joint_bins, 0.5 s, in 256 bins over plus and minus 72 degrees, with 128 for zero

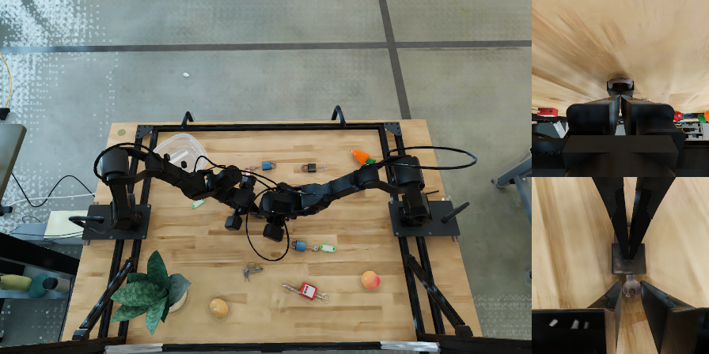R joints 1 117 67 -10 8 15, 22 1 12, 14 49 -86, 96 -28 0, 16. L joints 20 109 40 26 23 21, 30 40 23, -22 -75 -63, 96 -30 1, 0. Camera -312 10 1037, 42 0 -91, -1 -100 -1

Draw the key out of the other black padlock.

130 122 118 132 129 129 15 128 128 128 128 128 128 0
